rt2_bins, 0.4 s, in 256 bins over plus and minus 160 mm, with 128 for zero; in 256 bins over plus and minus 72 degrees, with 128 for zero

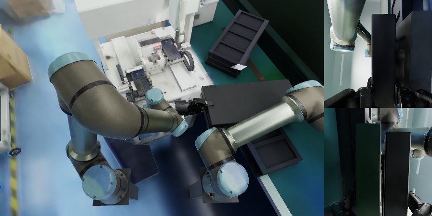R 378 -658 102, -8 100 0, 0 0 100, 87. L 349 -226 137, 9 -100 -2, 0 2 -100, 35. Camera -80 18 958, 46 -1 -89, -2 -100 0

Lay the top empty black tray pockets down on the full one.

0 128 128 127 128 128 128 81 128 128 130 129 128 128 110
